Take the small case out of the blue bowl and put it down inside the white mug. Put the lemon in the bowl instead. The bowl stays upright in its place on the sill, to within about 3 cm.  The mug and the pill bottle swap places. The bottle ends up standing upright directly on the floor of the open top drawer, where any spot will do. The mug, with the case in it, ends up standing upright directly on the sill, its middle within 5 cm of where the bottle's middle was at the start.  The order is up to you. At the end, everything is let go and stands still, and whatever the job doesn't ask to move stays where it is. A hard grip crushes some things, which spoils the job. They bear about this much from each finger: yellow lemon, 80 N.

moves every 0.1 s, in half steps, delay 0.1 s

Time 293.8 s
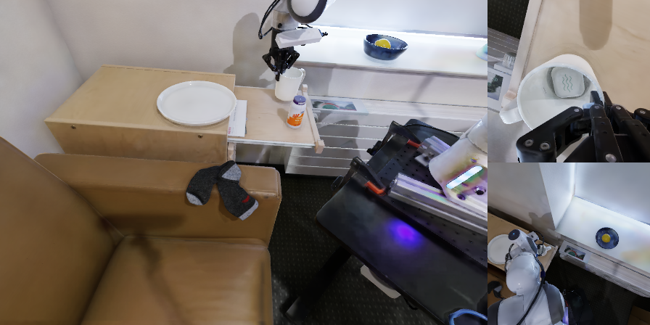C547 R537599451506600503404506473006e605462387

R588382507496516498494
R611398505494526498494
R618414504494530500494
R614422507496530500494
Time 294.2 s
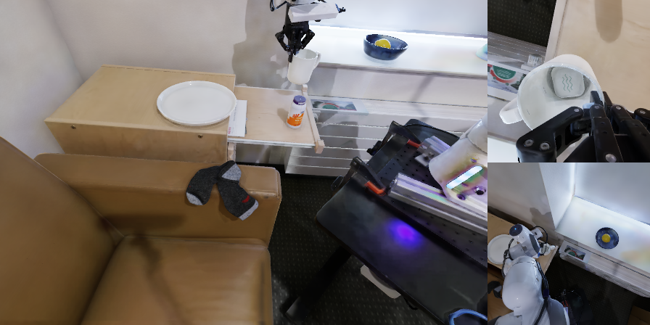C547 R550586455507600502401507486006e611454381

R609430504496528498494
R577442497496520498494
R572446498496522500494
R574448499497524501494
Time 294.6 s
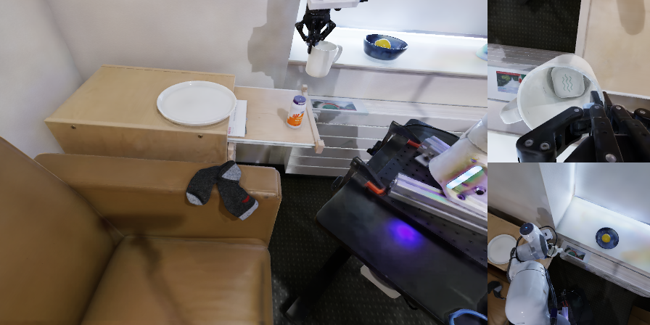C547 R563581458507600501400507498006e617449376

R587446504497528501494
R573450502497522501494
R574450505497524501494
R575448507497526501494
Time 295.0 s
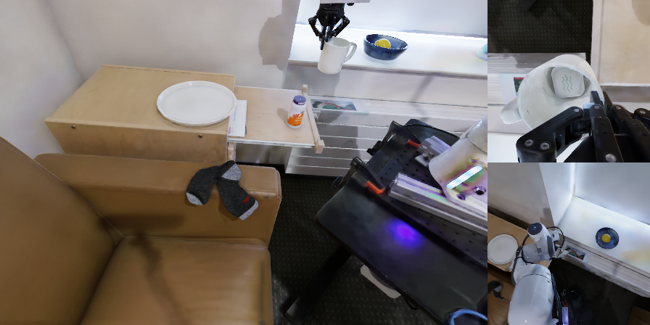C547 R574578460507600500401507511006e620447374

R584446511497530501494
R567452506497524501494
R566450514497524501494
R565448521497526501494
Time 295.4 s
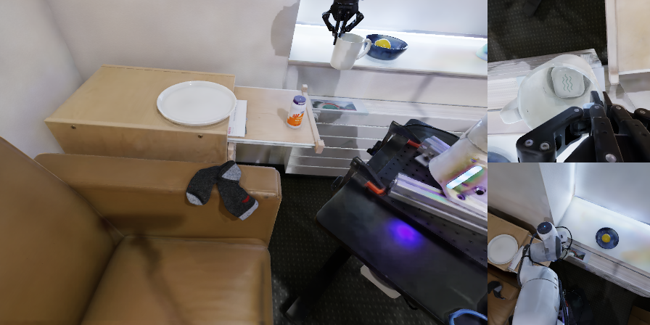C547 R585574464508600500403508523006e622446372

R569446531497530503494
R554450527497522503494
R542448544497524503494
R533448557497526503494
